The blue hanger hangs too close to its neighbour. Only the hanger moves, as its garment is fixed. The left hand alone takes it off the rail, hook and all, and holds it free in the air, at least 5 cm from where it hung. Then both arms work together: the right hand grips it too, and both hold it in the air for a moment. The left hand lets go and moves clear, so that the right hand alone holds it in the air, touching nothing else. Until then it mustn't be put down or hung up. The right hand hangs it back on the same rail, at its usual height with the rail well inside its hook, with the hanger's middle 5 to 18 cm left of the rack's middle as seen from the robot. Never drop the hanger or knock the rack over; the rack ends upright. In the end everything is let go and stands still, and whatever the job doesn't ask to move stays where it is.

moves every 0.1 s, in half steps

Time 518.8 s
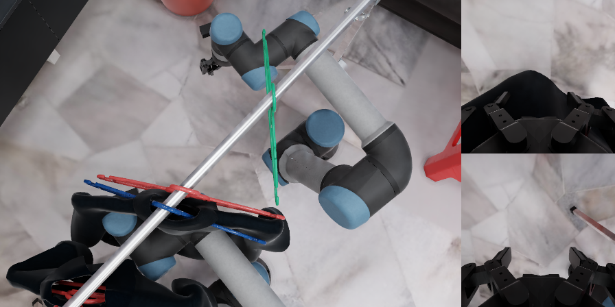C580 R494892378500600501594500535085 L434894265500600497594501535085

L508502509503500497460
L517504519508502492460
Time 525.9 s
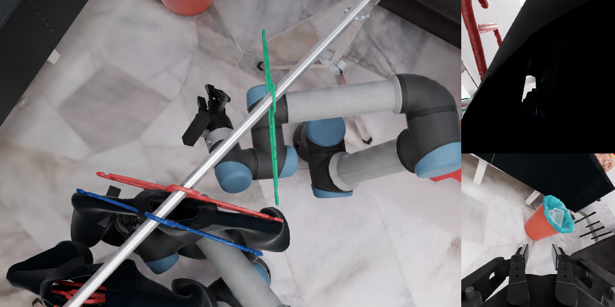C580 R480855348471546584552434554036 L454789267530405497468493406008

R510410393572476556500 L507486482504504498492
R537416390566478565500 L512488482
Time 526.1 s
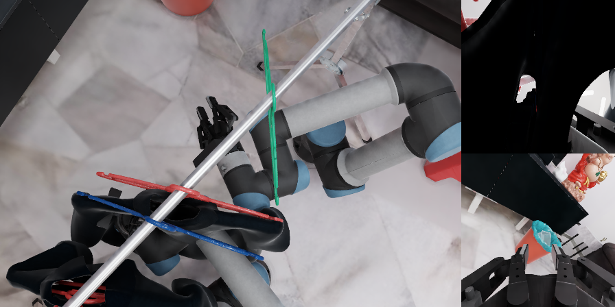C580 R481847338459520589560433543036 L455788266530405495467494406008

R554422389560478567500 L515490485504504500492
R575428388554476573500 L519494483504504500492
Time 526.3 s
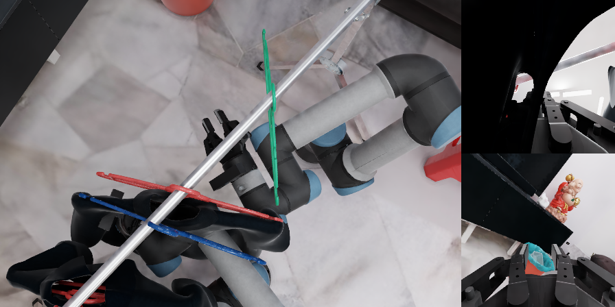C580 R485841330452499588569438537036 L456787264530405495466495406008

R584432389548472575500 L521496482504506498492
R593434385545464577500 L523500477
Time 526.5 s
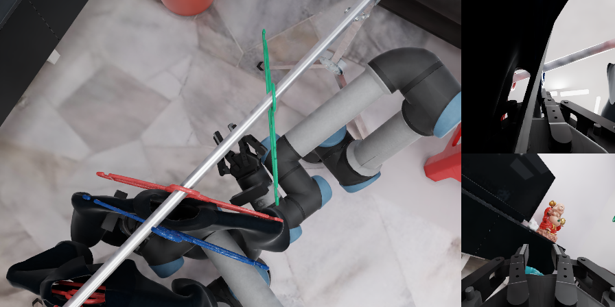C580 R495833318448468579581453535036 L458786262529405492464496407008

R594438380544460575500 L523500477502504499492
R589442369542450567500 L518502481
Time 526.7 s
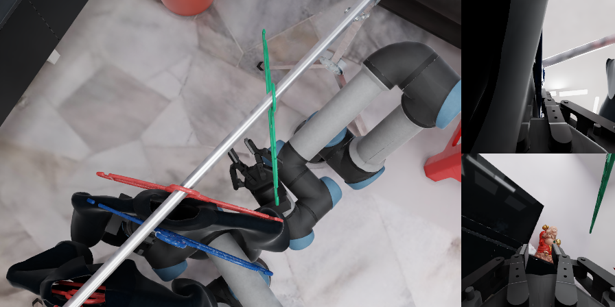C580 R503827307449446566586468540036 L460786260529405491463497407008

R581444362542444560500 L511500486
R562444353540436546500 L504500494
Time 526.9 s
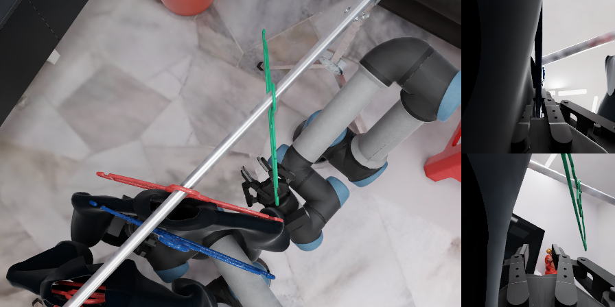C580 R510822294449429548582477552036 L461786259529405491463497407008

R548444346538434538500
R524440345535432520500
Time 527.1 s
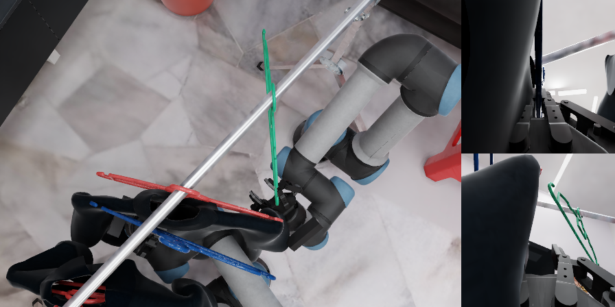C580 R514817280449419528572477565036 L461786259529405491463497407008

R509436345533430510500
R486426364529438496500
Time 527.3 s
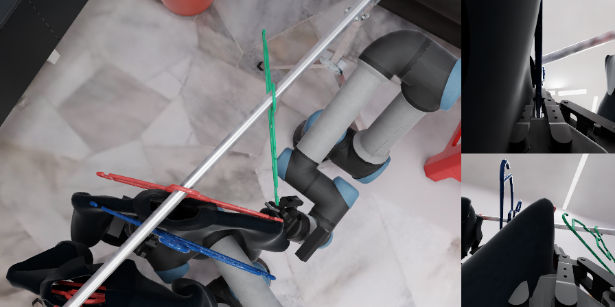C580 R514812266446416508557471577036 L461786259529405491463497407008

R473420379526446489500
R458422414516464486500
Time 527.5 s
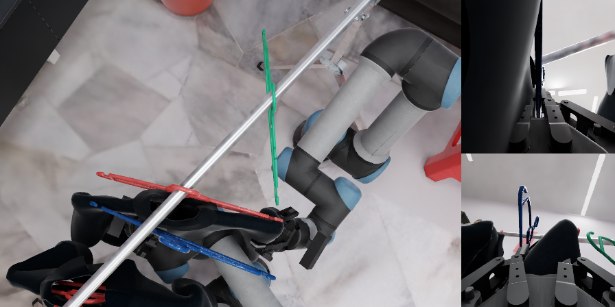C580 R511805255443418492543462582036 L461786259529405491463497407008

R451430434510476487500
R455456463503490492500
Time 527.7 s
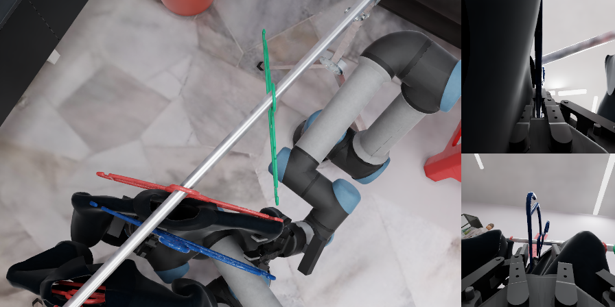C580 R506799250440421487536459584036 L461786259529405491463497407008

R465472476503494497500
R483492490
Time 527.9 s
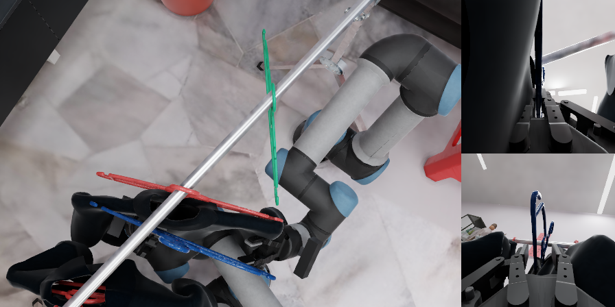C580 R504798248440421486535458584036 L461786259529405491463497407008

R491494495
hold
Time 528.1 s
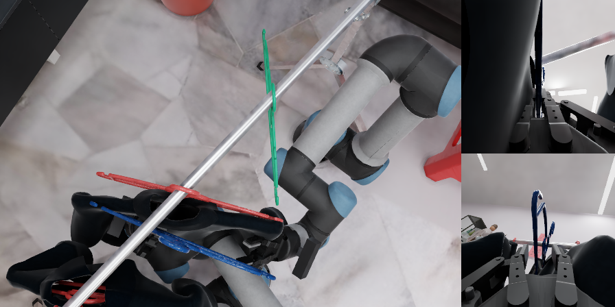C580 R503797248440421485534458584036 L461786259529405491463497407008

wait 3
R497494497
R493490494
R482478488
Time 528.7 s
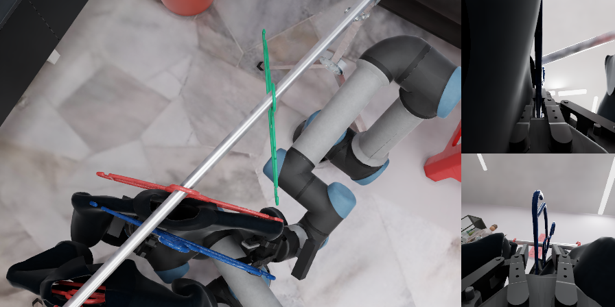C580 R503796247440421485534458584036 L461786259529405491463497407008

R471468484
R464458483
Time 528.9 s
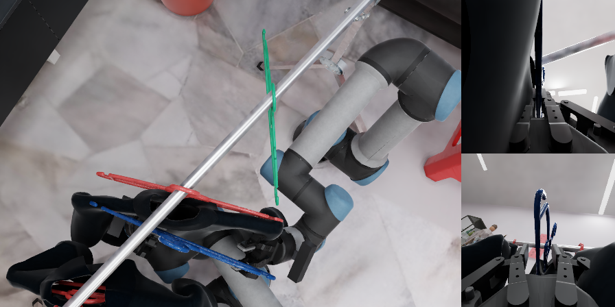C580 R499793246440421485534458584036 L461786259529405491463497407008

R465458485
R474468492
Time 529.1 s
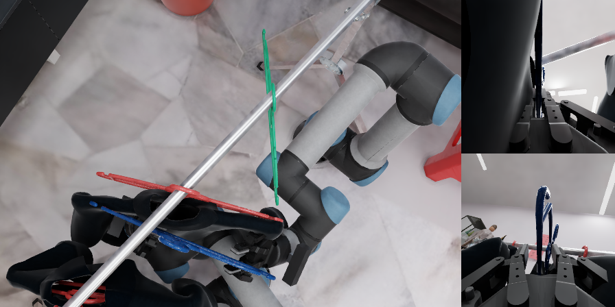C580 R496789244440421485534458584036 L461786259529405491463497407008

R484478494
R493490499500500500464
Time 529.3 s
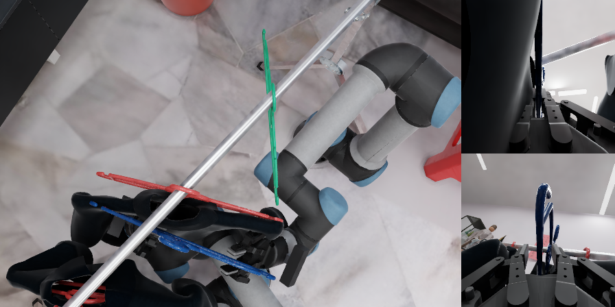C580 R495788244440421485534458584036 L461786259529405491463497407008

R497496499500500500464
R498500501500500500465
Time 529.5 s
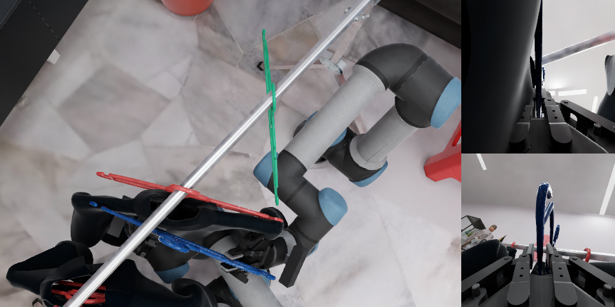C580 R495787244440421485534458584014 L461786259529405491463497407008

R500500500500500500480
R500500500500500500492
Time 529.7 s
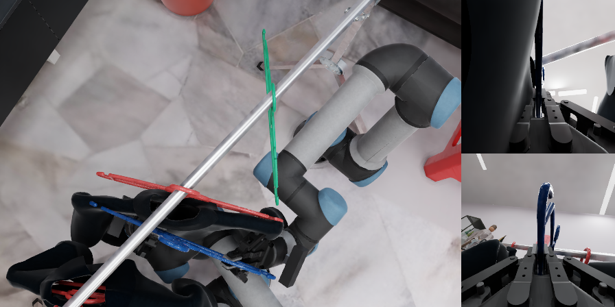C580 R495787244440421485534458584008 L461786259529405491463497407008

R500500500500500500492
R500500500500500500492
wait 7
L502500499500500500528
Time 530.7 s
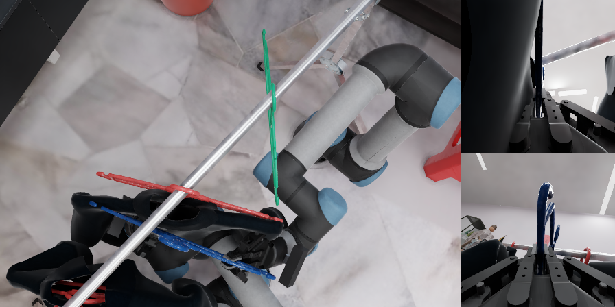C580 R495787244440421485534458584008 L461786259529405491463497407008

L502500499500500500528
L498510501500500500527
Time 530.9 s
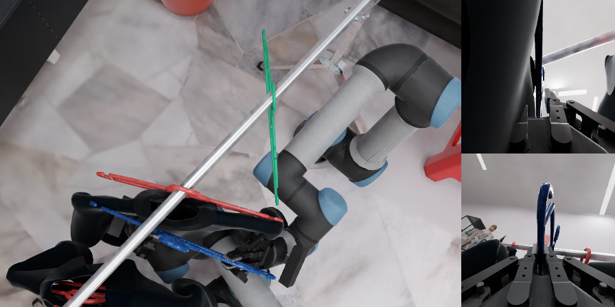C580 R495787244440421485534458584008 L461787259529405491463497407026

L494518501502500499516
L486544502
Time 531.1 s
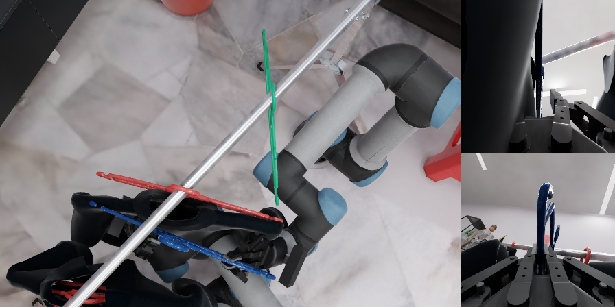C580 R495787244440421485534458584008 L460789259529405491463498407035

L481564502
L472588501
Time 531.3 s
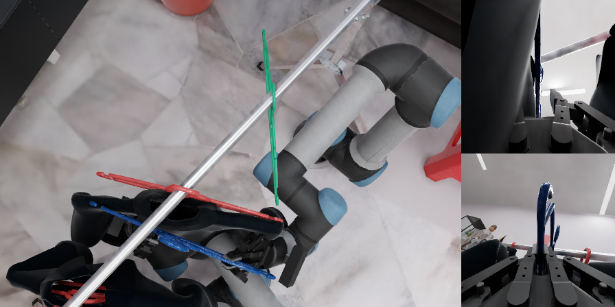C580 R495787244440421485534458584008 L459795259529405490463498407035

L469596498
L470592496
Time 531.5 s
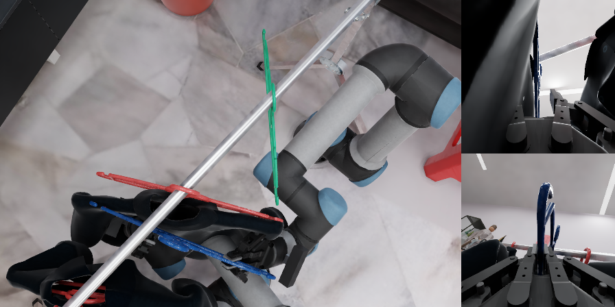C580 R495787244440421485534458584008 L456804259529405491463498407035

L473582492
L482556493
